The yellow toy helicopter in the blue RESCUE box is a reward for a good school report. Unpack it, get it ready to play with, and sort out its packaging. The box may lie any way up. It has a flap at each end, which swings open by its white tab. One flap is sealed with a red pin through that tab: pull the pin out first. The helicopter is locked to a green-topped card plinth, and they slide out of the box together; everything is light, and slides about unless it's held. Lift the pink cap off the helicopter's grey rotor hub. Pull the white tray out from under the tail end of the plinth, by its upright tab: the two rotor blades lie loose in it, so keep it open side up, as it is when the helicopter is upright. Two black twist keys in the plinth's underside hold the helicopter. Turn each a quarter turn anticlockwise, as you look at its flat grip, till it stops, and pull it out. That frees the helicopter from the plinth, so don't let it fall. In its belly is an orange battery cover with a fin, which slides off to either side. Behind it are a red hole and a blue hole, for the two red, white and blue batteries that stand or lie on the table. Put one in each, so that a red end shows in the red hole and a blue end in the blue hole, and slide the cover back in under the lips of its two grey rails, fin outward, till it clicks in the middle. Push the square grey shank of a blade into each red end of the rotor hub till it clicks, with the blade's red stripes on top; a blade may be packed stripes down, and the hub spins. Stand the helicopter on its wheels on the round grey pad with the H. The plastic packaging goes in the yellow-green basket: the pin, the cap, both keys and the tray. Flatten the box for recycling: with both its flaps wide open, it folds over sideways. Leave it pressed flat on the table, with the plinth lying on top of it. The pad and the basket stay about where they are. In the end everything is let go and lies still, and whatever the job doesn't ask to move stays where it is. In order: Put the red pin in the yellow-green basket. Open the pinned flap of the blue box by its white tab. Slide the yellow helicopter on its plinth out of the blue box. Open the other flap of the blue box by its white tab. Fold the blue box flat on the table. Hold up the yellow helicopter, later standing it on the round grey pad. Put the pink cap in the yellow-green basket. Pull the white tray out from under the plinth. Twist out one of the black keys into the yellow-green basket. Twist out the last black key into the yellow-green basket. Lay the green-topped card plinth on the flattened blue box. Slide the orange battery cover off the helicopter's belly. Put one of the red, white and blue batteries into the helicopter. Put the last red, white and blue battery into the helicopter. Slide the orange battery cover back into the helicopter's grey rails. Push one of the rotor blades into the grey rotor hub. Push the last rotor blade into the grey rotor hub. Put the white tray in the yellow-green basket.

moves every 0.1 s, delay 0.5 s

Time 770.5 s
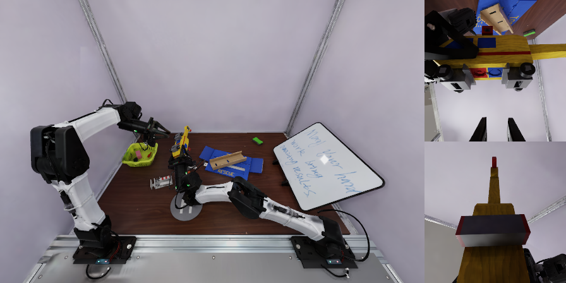C539 R457613385484455588414551511044 L446595386592538506499488599021

L501504501
L501504501
L501504501
L501504501
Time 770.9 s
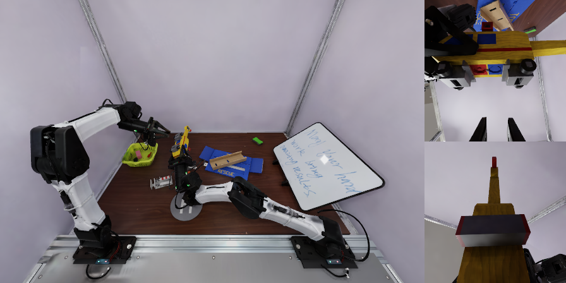C539 R457613385484455588415551511044 L446595386593537505499488599021

R502487492499500496490 L496514499505504504500
R504475483498500491490 L490525497510508508500
R505469483498500491490 L489525496510508508500
R508443476500500494490 L485527495512509510500
R511428473501500495490 L482524495515509512500
R513435474500500492490 L480524495516509513500
R517443474500499489490 L479526496516510513500
R520452474500497487490 L480526496516511514500
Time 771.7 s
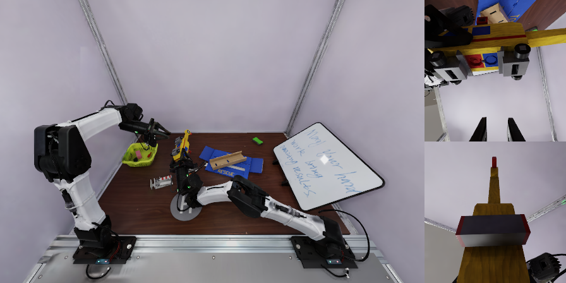C539 R457618383479460589420560508044 L446598386592538503503484599021

R521461475500496485490 L481527495515511514500
R524465474501494486490 L482526494515512514500
R528466473502493488490 L483524494515512514500
R529470475503492489490 L484524493514512513500
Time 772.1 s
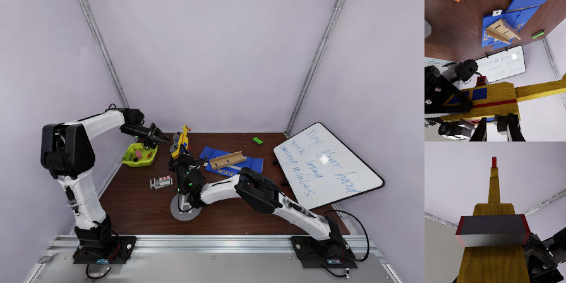C539 R459603375473462588425566506044 L443606385590544499514473595021

R532474475504491491490 L485525493513512514500
R534476476505490491490 L485526491512513514500
R536481475506489491490 L486526492512513514500
R537482475507489492490 L486525491511513514500
